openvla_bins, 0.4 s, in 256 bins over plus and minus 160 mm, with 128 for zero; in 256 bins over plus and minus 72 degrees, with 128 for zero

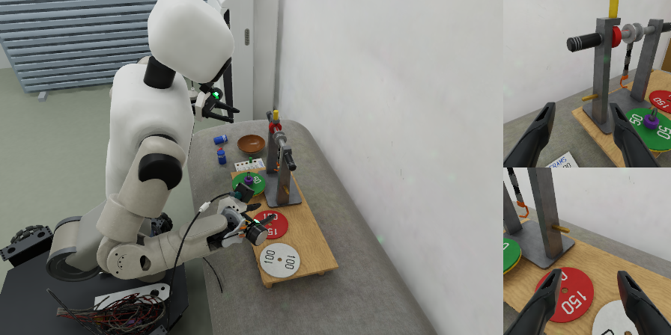R 29 103 830, 69 -23 69, 69 47 -54, 46. L -59 -164 1082, 93 29 -22, -36 64 -68, 46. Camera 827, 0 -75 -66

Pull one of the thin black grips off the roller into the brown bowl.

128 128 128 128 128 128 255 153 131 128 157 136 121 255
